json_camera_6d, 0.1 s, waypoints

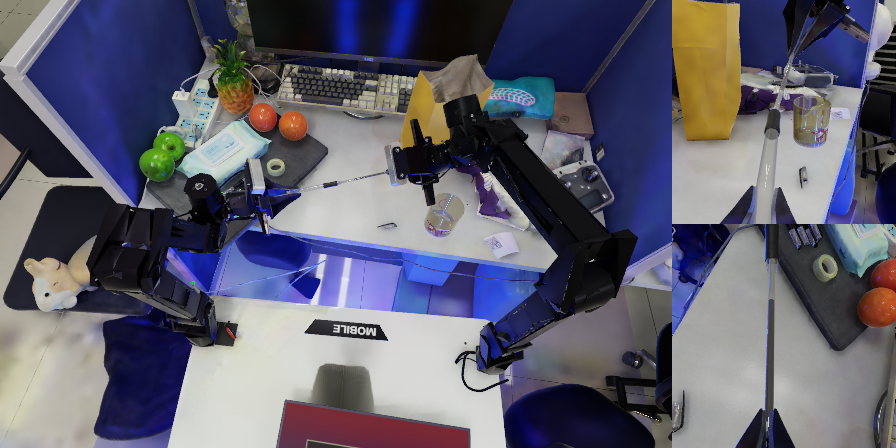R 118 -111 830, -70 13 70, -21 -98 -2, 2. L -89 -66 847, 97 -21 12, 24 85 -47, 8. Camera 894, 1 -47 -88
{"right": {"position": [0.118, -0.111, 0.830], "rotation": [-0.683, 0.159, -0.713, -0.206, -0.978, -0.022], "gripper": 0.002}, "left": {"position": [-0.089, -0.066, 0.847], "rotation": [0.005, -0.481, -0.877, 0.240, 0.852, -0.466], "gripper": 0.008}}

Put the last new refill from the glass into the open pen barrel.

{"right": {"position": [0.117, -0.111, 0.835], "rotation": [-0.640, 0.159, -0.752, -0.210, -0.977, -0.028], "gripper": 0.000}, "left": {"position": [-0.089, -0.066, 0.848], "rotation": [0.009, -0.478, -0.878, 0.240, 0.854, -0.462], "gripper": 0.000}}
